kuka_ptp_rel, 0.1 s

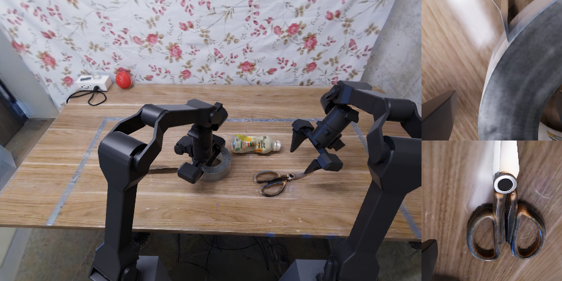R joints -7 112 86 -74 -22 66, 328 -228 91, -12 39 -91, -97 -25 2, 85. L joints -29 117 83 -58 0 -89, 322 71 32, -4 1 -100, 86 -50 -4, 58. Camera -127 32 656, 69 2 -73, 2 -100 -1

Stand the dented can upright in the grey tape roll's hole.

R: PTP_REL {A1 0.29, A2 1.00, A3 2.13, A4 -1.09, A5 -0.05, A6 0.36}
R: GRIP(85.6)
L: PTP_REL {A1 0.05, A2 -1.13, A3 1.50, A4 -2.01, A5 0.12, A6 0.46}
L: GRIP(57.9)
